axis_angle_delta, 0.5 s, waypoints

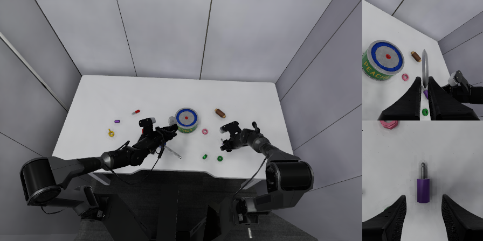R 285 -268 57, 25 12 -96, 44 -90 1, 43. L 282 -1 226, 69 -62 -37, -21 -67 71, 6. Camera -89 -22 936, 50 -1 -87, 2 -100 2

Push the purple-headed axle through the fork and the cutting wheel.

right position: -0.6 -0.3 -2.7; rotation: 0.73 -0.68 0.01 0.7
left position: 0.0 0.0 0.0; rotation: -0.51 0.74 0.43 0.1; gripper: 0.0
